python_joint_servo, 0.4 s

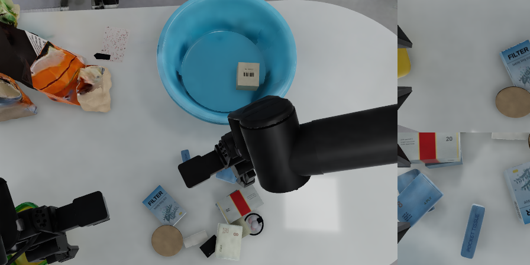R joints -85 -25 117 -115 -23 57 38, 332 -54 66, 0 1 -100, 87 50 1, 70. L joints 11 76 -16 -157 46 89 -10, 159 277 117, -1 -5 -100, -92 -39 2, 49. Camera 156 17 848, 30 2 -95, 5 -100 0
right.servo_j([-1.477, -0.432, 2.047, -2.008, -0.409, 0.994, 0.666])
right.gripper.move(0.070)
left.servo_j([0.199, 1.319, -0.283, -2.738, 0.810, 1.555, -0.167])
left.gripper.move(0.049)

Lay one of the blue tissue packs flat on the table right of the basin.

right.servo_j([-1.643, -0.343, 2.294, -1.909, -0.110, 0.444, 0.781])
right.gripper.move(0.064)
left.gripper.move(0.050)
